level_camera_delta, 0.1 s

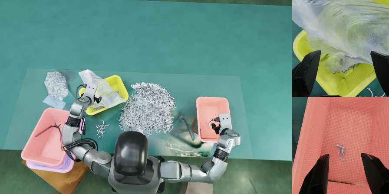R 395 984 230, -6 81 59, 99 -1 11, 40. L -274 967 385, 11 80 59, 94 11 -33, 67. Camera 1113, 1 93 37, 100 -1 0

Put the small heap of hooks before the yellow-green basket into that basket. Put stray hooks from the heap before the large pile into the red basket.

R502499499500501499501 L500500500500500500501
